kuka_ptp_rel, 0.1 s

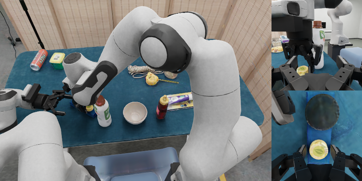R joints 27 31 25 -119 -23 145 -35, 349 216 46, -1 0 -100, 85 -52 -1, 53. L joints -73 -70 122 -128 0 96 82, 315 298 115, -18 -98 -2, -98 18 0, 85. Camera -200 0 871, 62 -3 -79, -4 -100 0

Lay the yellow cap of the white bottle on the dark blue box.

R: PTP_REL {A1 -0.46, A2 -0.82, A3 0.51, A4 -0.22, A5 0.61, A6 -0.56, A7 -0.42}
R: GRIP(61.7)
L: PTP_REL {A1 0.06, A2 0.14, A3 -0.03, A4 -0.15, A5 0.03, A6 -0.28, A7 -0.05}
